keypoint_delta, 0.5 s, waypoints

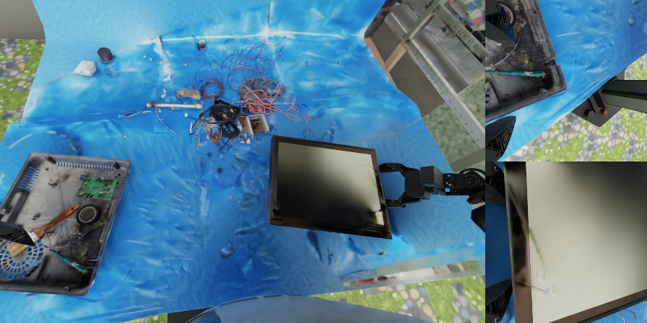R 524 664 225, -49 84 26, 17 -20 97, 92. L -437 543 -30, 48 85 -21, -41 0 -91, 92. Camera 679, 8 91 41, 100 -9 0

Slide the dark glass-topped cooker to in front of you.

R472503503489493496483493497 L500500500502500504498500496
